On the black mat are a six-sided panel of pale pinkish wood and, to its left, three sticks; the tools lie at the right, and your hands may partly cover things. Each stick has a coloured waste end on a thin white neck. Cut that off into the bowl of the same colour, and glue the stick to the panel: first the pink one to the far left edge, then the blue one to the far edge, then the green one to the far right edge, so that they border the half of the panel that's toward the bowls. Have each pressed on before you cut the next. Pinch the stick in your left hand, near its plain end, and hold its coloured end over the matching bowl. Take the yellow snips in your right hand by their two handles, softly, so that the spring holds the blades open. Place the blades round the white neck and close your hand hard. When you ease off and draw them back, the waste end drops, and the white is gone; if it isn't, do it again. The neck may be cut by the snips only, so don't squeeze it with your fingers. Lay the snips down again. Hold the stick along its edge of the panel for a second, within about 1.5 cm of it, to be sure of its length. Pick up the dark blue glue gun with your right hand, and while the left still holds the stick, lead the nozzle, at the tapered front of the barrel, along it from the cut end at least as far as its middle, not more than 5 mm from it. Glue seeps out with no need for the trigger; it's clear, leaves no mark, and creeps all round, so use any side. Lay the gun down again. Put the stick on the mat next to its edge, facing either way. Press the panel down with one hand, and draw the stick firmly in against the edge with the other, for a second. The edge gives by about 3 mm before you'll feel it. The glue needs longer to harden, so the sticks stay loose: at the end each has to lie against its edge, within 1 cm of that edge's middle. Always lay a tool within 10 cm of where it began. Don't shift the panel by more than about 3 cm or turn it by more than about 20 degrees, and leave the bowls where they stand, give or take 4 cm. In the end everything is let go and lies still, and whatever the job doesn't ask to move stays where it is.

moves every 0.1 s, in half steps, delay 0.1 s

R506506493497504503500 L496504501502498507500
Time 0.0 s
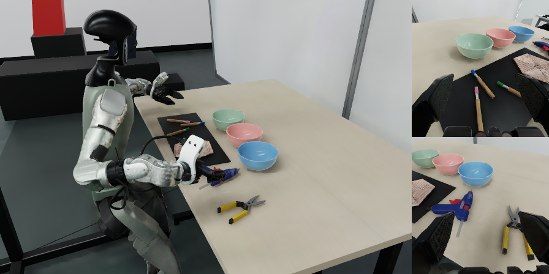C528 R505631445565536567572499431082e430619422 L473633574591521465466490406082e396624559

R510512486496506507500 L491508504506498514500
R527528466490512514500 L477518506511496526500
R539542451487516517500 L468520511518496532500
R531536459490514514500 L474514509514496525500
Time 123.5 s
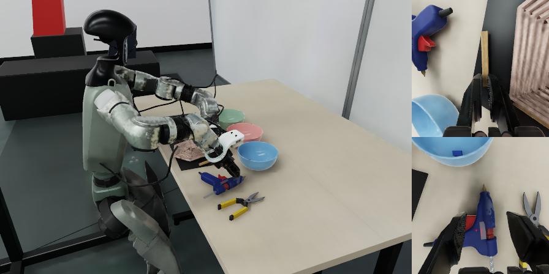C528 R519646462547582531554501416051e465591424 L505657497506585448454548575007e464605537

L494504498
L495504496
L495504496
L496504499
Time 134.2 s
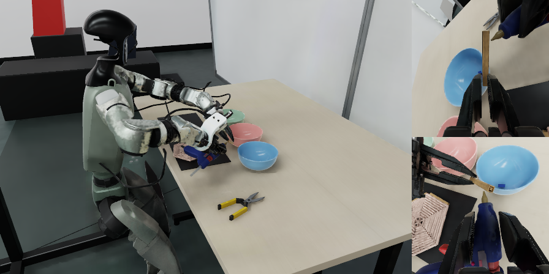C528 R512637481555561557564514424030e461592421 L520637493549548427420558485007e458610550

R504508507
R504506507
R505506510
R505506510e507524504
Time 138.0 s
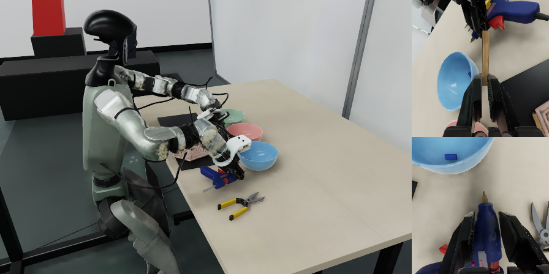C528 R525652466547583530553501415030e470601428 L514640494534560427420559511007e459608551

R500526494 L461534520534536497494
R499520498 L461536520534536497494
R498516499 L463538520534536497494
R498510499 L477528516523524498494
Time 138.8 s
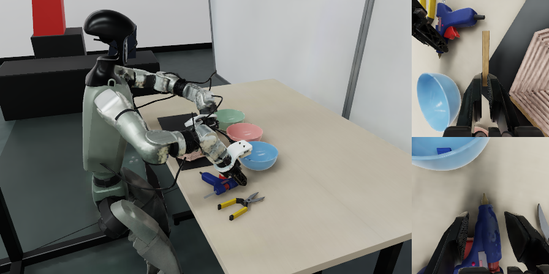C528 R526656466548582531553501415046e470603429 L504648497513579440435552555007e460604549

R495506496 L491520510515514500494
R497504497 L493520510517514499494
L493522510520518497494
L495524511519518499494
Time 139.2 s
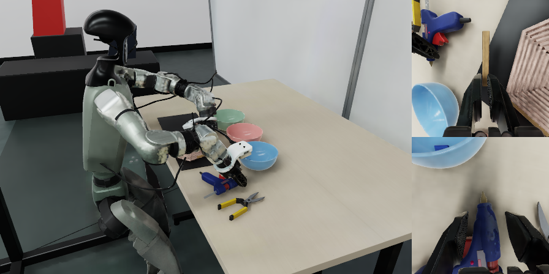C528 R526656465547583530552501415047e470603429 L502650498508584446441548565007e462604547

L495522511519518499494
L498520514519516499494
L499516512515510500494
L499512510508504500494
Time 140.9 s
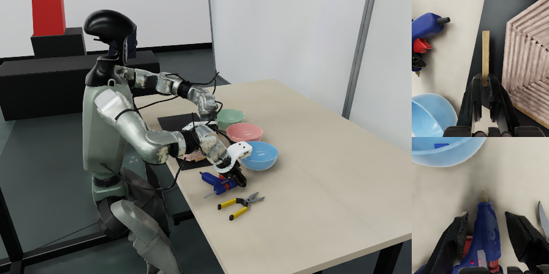C528 R525657465547583530552501415047e470603429 L501654499503589455449540576007e463603543

R500480500 L498518499
R501468502 L498518501
R502458507503494497500 L498512499
R501456511504490495500 L498508501
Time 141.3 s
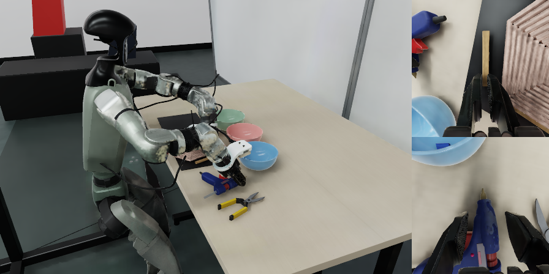C528 R525655464545584530552502415047e470602429 L502656499504589455450540576007e463604542

R496458513506484493500 L498504501500502500514
R494460519510478495500 L498504501499502502508
R493462523510474493500 L498500501499500502505
R491466522509474492500 L498498501
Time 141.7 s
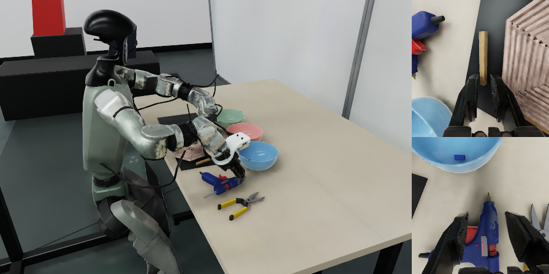C528 R523649466543582537560504420047e469598427 L502656499503589455450540577016e463604542

R488468528509472492500 L494488505
R485474529509474492500 L493480510
R483482530509474492492 L490474512
R481488530508474494492 L489472509
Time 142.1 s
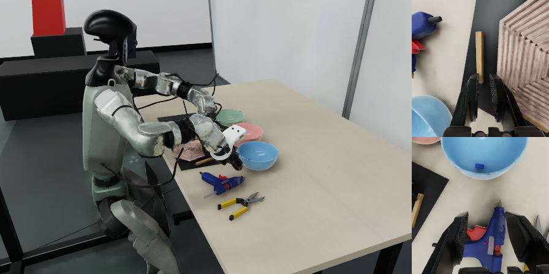C528 R521645470539579548572506431046e468596426 L500655501503590456450539577015e463604544

R480490532509474492489 L489472509495492503500
R481492530509474492493 L488474511493484504500
R479496529508474494489 L486478513489472509500
R481496530508472494492 L482482511486464513500
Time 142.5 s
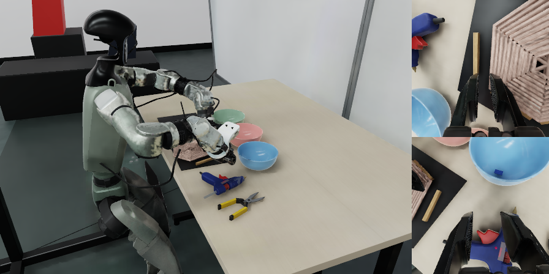C528 R517643475534575557581507442033e467596425 L498652504504589455445539573015e461602550

R479498529506474493489 L480484511485458516500
R478500531508474494493 L483482510483456516500
R476500533508472494490 L483484510483454516495
R476500533508472494493 L482486511483454516495
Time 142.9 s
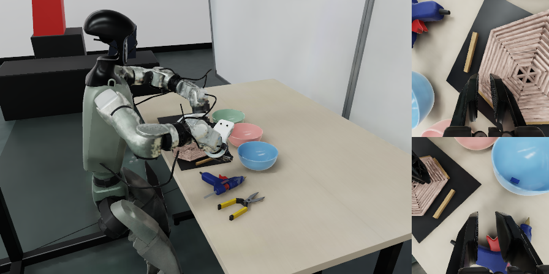C528 R513643480527571565589507455020e466597425 L495650507508587451425538555014e455602557

R477500531508472494490 L482488513483454516500
R476500533510472495493 L483488514483454516500
R477502531510474495493 L483488514485454514500
R477504529508474494500 L483490514485456514500e466514523
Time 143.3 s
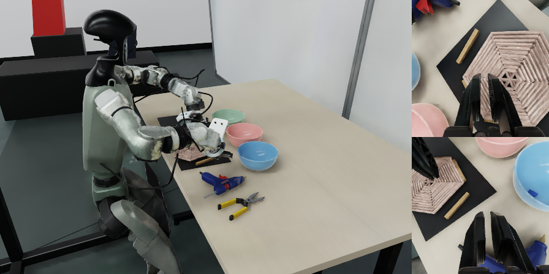C528 R509643485518567572595506471007e467598425 L492649510513583446410533529010e450603563

R478508527508474494494 L483494516485456514500e465516521
R480510527508474494500 L486492519485454514500
R480516525508474494500 L488492519485454514500
R481520524507474496500 L484496518485454514500
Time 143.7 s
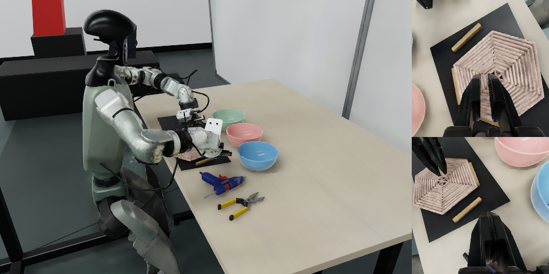C528 R506645489509563577599504485000e467601426 L488649513520581445403525502010e444605567

R484524518507474496500 L482500518485456514491
R487526515507474496500 L484502518485456514491
R493518508506482495500 L490500512491470510500
R494518505503488497500 L493502510491474508500
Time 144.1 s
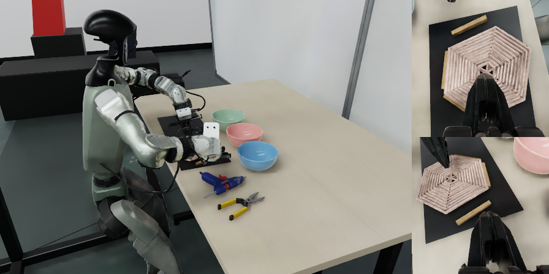C528 R503649493499560580600503500000e469606429 L485650516527579445404515475000e439606569

R495516503503492497500 L493504510494476507500
R494518507502492499500 L492506512491474508500
R496514505502492499500e498522508 L495502509494480505500
R496512505e498520508 L498506508494476507500
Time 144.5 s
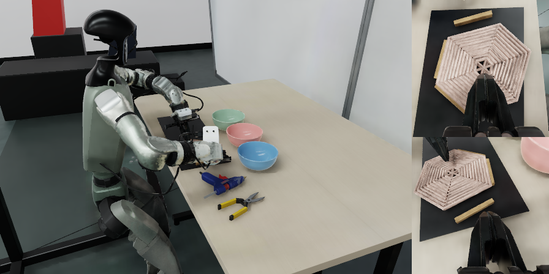C528 R502652493495559581600501505000e469608430 L484651517531578445408509462000e437608570

R501510504 L496510505491470510500
R503506503 L496510505491472510500
R501506504 L498506501491476508500
R499504504 L499502502494478507500
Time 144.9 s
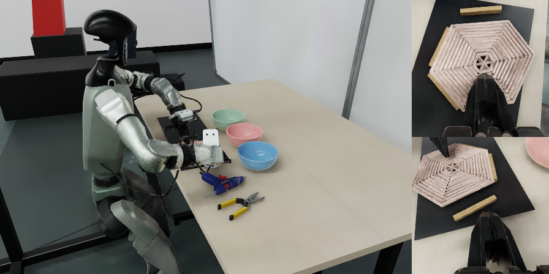C528 R502655493494559580600501506000e469611431 L483653518535578448415503448000e435610570

R499502504 L498502499494486507500
R497500503 L498500499497492503500e495514496
R496498505 Le497512497
R496498505
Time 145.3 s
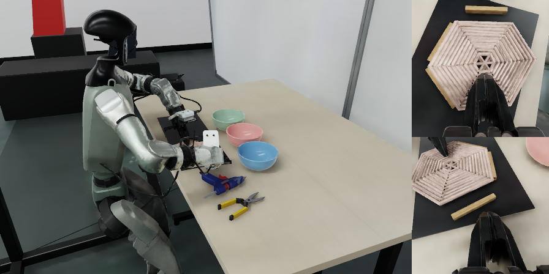C528 R503655493495559580600501506000e469611431 L483654518537577448419499441000e434611569

R496498505 L503496505
R496498505
R499498504
hold
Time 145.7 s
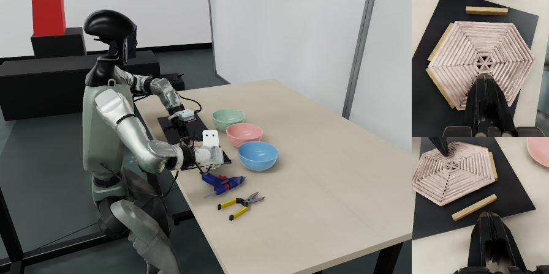C528 R502655493494559581600500507000e469611431 L483653518537577448420499441000e434612569

hold
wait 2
R498506499 L500506500
R496512499 L500510500
R494518500 L498512499
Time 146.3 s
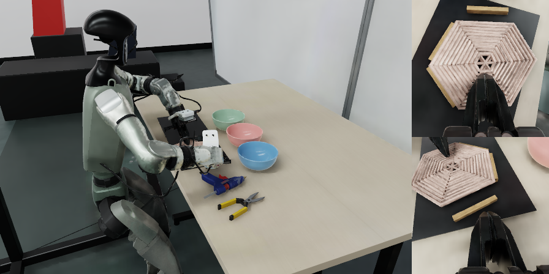C528 R502655493494558581600501507000e468612431 L483654519538577449420500440000e434612569

R494520498 L497514495
R493514502 L497512495
R494508505 L497510495
R491506510 L494516498
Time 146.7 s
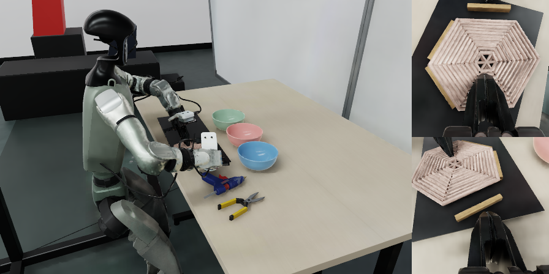C528 R501657494493558581600501508000e468613432 L484655519538577449420500440000e433613569

R487506515 L492522500
R486506519 L489528501
R486506519 L484532504502500507500
R486506521 L484530506502500509500
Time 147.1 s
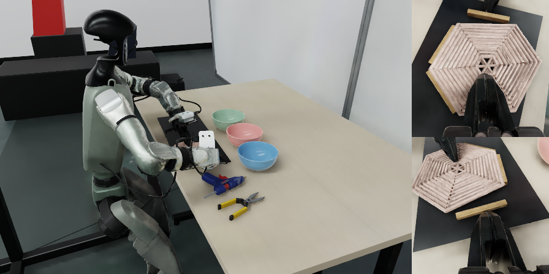C528 R499657497493558581600500508000e468613432 L485655518541574447419502441000e433614569

R486506521 L484528506504500509500
R487508517 L482526505504500509500
R488506513 L481526507505498512500
R486506513 L481526507505498512500
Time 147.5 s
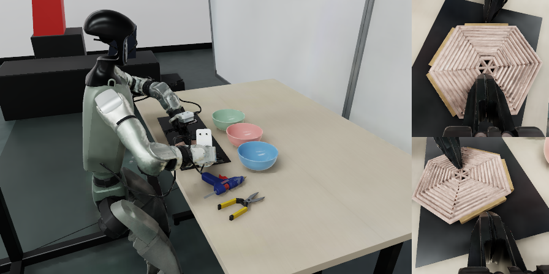C528 R497657499494558581600500507000e468614432 L485655517541573446419503441000e432614569

R483506516 L481528509505498512500
R478506519 L481526507505498512500
R474508519 L481526507505498512500
R474508517 L481528507505498512500
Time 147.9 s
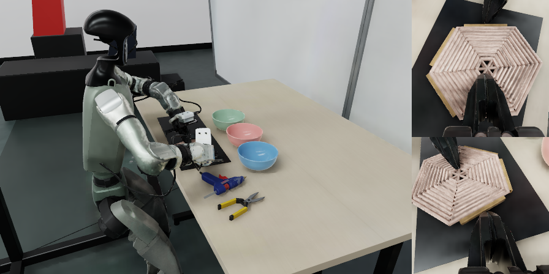C528 R497657500497559580600498505000e468613432 L485655517542573446419503441000e432614569

R475508514501496504500 L481528507505498512500
R476508512503496505500 L479526506505500512500
R476508512502496507500 L479526506504500514500
R476508512502494507500 L479526506504500514500
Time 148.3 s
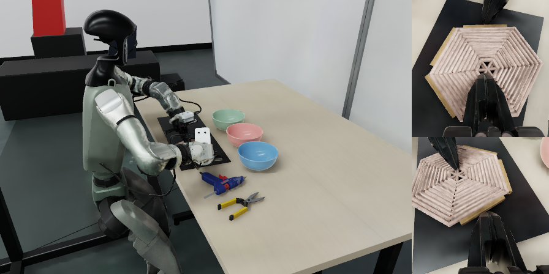C528 R498657501499560580600497504000e468613432 L485655518542573446419503441000e432614569

R474508511502494507500 L481528507505498512500
R476508510502494507500 L481526507503498511500
R476508510502494507500 L481526507503498511500
R476508510502494507500 L479526506503500511500
R476508510500494506500 L479526506505498512500
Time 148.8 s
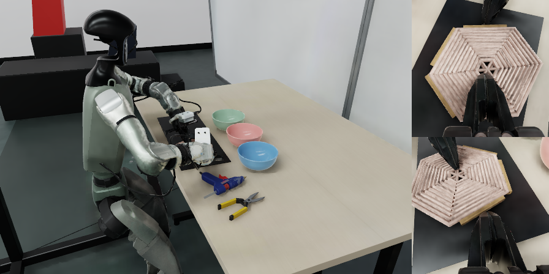C528 R498657501499559580600496504000e468613432 L485655518542573446419503441000e432614569

R476508510500494506500 L481526507505498512500
R476508510500494506500 L481526507504498514500
R476508510502494507500 L479528506504498514500
R474508511502494507500 L479528506504500514500
R474508511502494507500 L479528506504500514500
R474508511500494506500 L479528506504500514500
R474508511500494506500 L479528506505498512500
R474508511502494509500 L479528506505498512500
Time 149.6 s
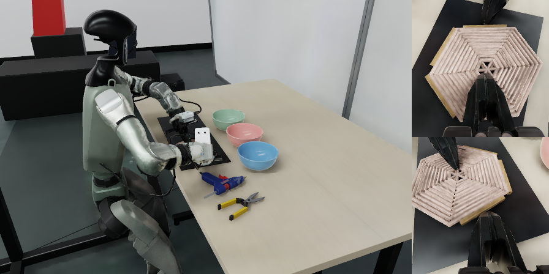C528 R498657501499560580600496504000e468613432 L485655518542573446419503441000e432614569

R474508511502494509500 L479528506505498512500
R476508512502494507500 L479528506504498514500
R476508510502494507500 L479528506504498514500
R476508510502494507500 L479528508504498514500
R474508509500494508500 L479528506504498514500
R474508509500496508500 L479528506504498514500
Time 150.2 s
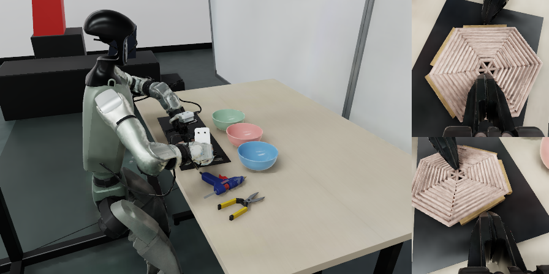C528 R498657501499560580600496504000e468613432 L485655518542573446419503441000e432614569

R474508509500496508500 L479528506504498514500
R474508511502494507500 L477528506505500512500
R474508511502494509500 L477528506505500512500
R474508511502494509500 L479528506504498514500
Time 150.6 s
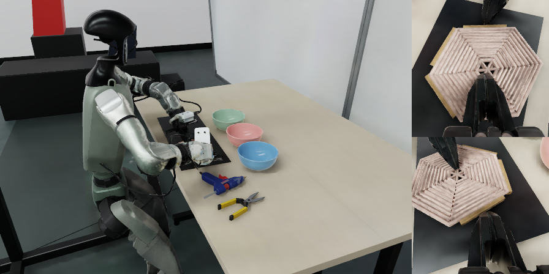C528 R498657501500560580600496504000e468613432 L485655518542573446419503441000e432614569

R474508509502494509500 L479528506504498514500
R476508510502494509500 L479528506504498514500
R474508509502494509500 L477528506504498514500
R474508509502494509500 L479528506504498514500
R474508509502494509500 L479528506504498514500
R474508509502494509500 L479528506504498514500
R474508509502494509500 L479528506505498512500
R474508509502494509500 L479528506505498512500
R484506504502494509500 L479528506504498514500
R494502498502494509500 L479528506504498514500
R504500495502494507500 L479528506504498514500
R512498489502496507500 L477528506504500514500
R513468485499508504523 L484520504504500514500
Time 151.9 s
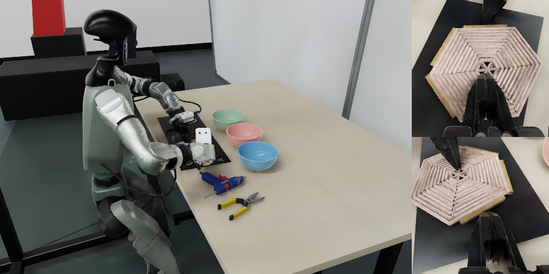C528 R497657500495559581600499507000e468613432 L485655518542573446419503441000e432614569

R512440481498522501523 L489512503504498514500
R506430487498522499517 L493510502505498512500
R495428494500524500540 L496506501503498511500
R488426490498526501540 L500500500502498509500
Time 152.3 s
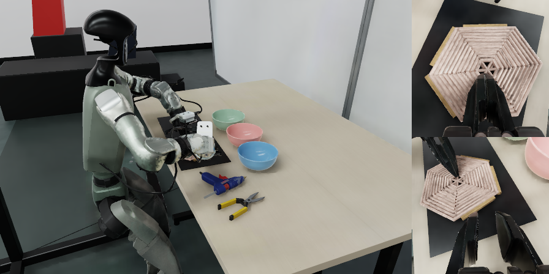C528 R499650497500560580600500500022e468608429 L485655518540575447419502442000e434614569

R486432490498524501540 L502496499502498509500
R488460497499514502527 L502488501500498506500
R496484501502508501515 L502478501
R502496499500506500505 L502456515494496498514
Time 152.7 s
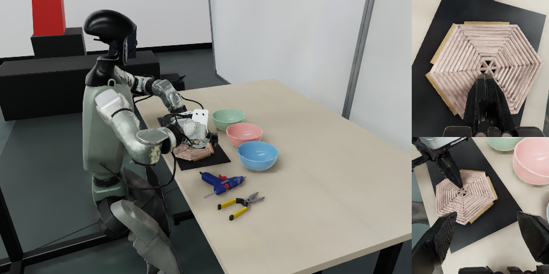C528 R496639496509561578599501488078e465600425 L485654518537578449420500441000e435613569

R505498497 L501438534493494496512
R505500497 L500450529493494496509
R507498498 L496460528490492493524
R505498497 L495466532486490490523
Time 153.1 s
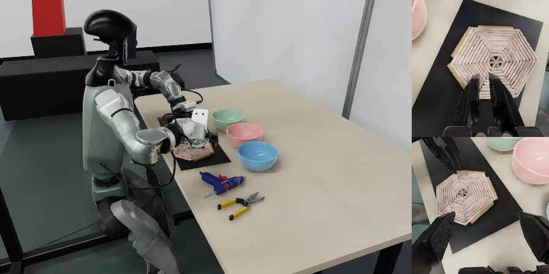C528 R496639496510561578599501487081e465600424 L486647524541576450422500437017e432608571

L496466543487488488514
L503470520488494490500
L504476516488494490524
L501482517490492493523
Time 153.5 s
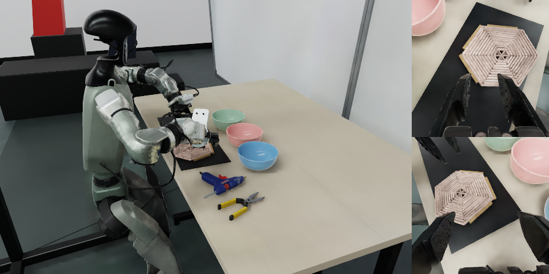C528 R497639495511561578599501486081e465600424 L485643530548571449427500432040e424605574

L502484523490490491513
L505482518492492491500
L504484516492494493500
L502486513493494494500
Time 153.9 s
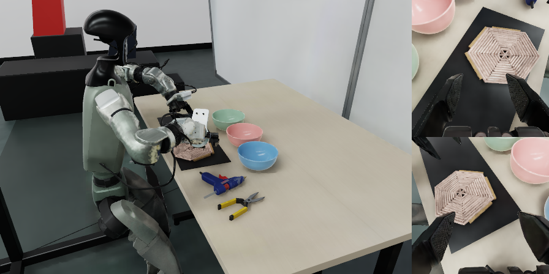C528 R497639495511561578599501486081e465600424 L484642534553568448430500429058e420603574

L502490513492494493524
L502488513492492493524
L504488514492492493514
L504490509495494494500
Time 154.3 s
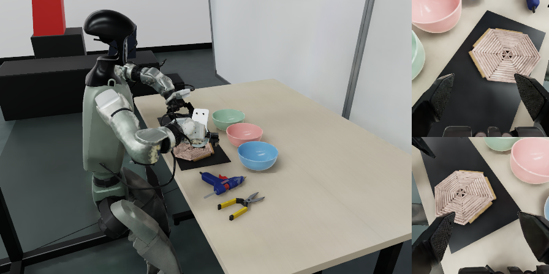C528 R497639495511561578599501486081e465600424 L484641536556565448432500427080e417602575

L505492506
L503496503
hold
hold
